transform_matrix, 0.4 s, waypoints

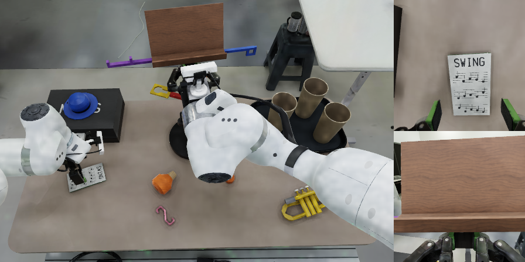R 577 11 422, 99 16 1, 16 -99 -1, 27. L 436 394 55, -1 0 -100, -94 -35 1, 87. Camera -1 -8 982, 54 0 -84, -2 -100 -1
right matrix: -0.004 0.156 0.988 0.577 -0.013 -0.988 0.156 0.011 1.000 -0.012 0.006 0.422; gripper: 0.027
left matrix: 0.347 -0.938 -0.008 0.436 -0.938 -0.347 -0.004 0.394 0.001 0.009 -1.000 0.055; gripper: 0.087

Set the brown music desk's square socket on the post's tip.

right matrix: 0.006 0.148 0.989 0.589 -0.004 -0.989 0.148 0.007 1.000 -0.004 -0.005 0.411; gripper: 0.000
left matrix: 0.346 -0.938 -0.006 0.437 -0.938 -0.346 -0.004 0.394 0.001 0.007 -1.000 0.054
